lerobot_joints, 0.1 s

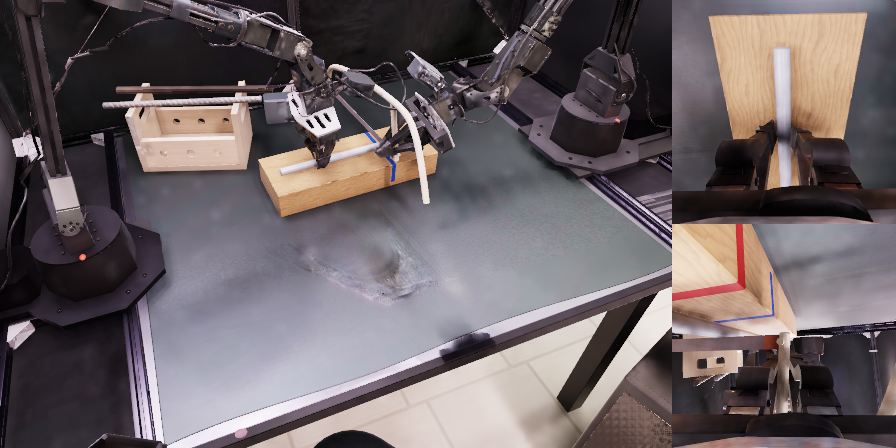R joints -3 6 54 6 -37 2, 37 -33 91, 10 91 -39, -99 14 7, 1. L joints 13 13 18 -1 50 10, 90 65 63, 0 -14 -99, 100 2 0, 13. Camera -619 305 596, 68 -26 -68, -36 -93 -1
{"right_j1.pos": -2.5, "right_j2.pos": 5.9, "right_j3.pos": 54.4, "right_j4.pos": 5.9, "right_j5.pos": -36.7, "right_j6.pos": 2.1, "right_grip.pos": 2, "left_j1.pos": 12.9, "left_j2.pos": 12.7, "left_j3.pos": 17.7, "left_j4.pos": -0.9, "left_j5.pos": 50.3, "left_j6.pos": 9.6, "left_grip.pos": 24}

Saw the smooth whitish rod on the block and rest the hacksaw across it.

{"right_j1.pos": 1.7, "right_j2.pos": 6.4, "right_j3.pos": 55.0, "right_j4.pos": 12.0, "right_j5.pos": -39.0, "right_j6.pos": -1.1, "right_grip.pos": 0, "left_j1.pos": 13.4, "left_j2.pos": 13.1, "left_j3.pos": 17.4, "left_j4.pos": -1.2, "left_j5.pos": 49.9, "left_j6.pos": 9.8, "left_grip.pos": 0}
